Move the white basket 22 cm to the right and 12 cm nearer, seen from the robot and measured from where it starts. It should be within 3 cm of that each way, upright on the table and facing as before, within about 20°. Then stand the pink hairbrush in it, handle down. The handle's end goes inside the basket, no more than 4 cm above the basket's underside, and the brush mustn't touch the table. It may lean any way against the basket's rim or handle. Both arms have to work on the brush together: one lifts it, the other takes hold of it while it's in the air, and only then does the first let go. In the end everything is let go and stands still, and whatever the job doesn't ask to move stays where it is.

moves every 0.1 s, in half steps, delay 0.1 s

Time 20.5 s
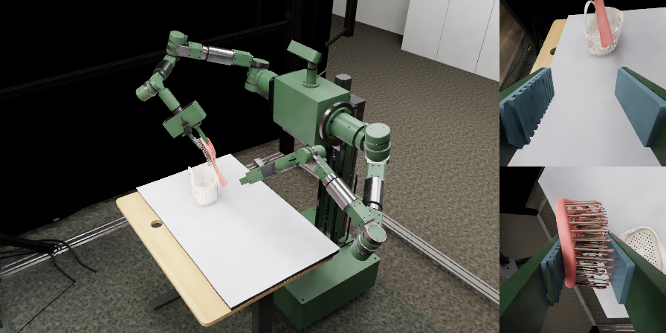C534 R453744649556582486417556498029e418686742 L496754603439565546570517570052e589742512

R446488554513452518490
R455490544511458516490
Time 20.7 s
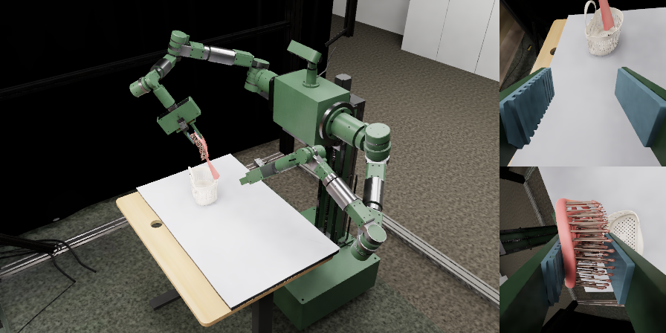C534 R446743655551586501415550483029e420684736 L496754603439565546570517570052e589742512

R467492532508470511490 Le494510503
R479496520505482507490 Le494510503
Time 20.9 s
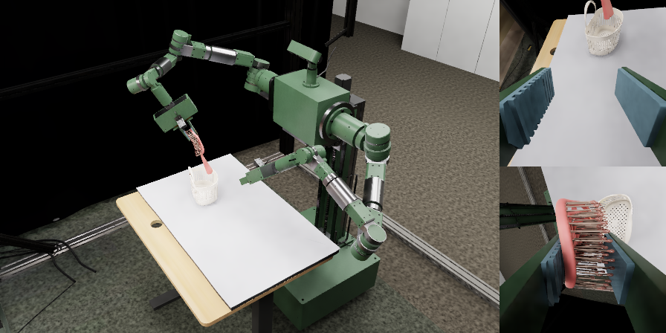C534 R442742660545588512416547473029e422682733 L496754603439565545570517570052e589742513

R491500510503492504490
hold
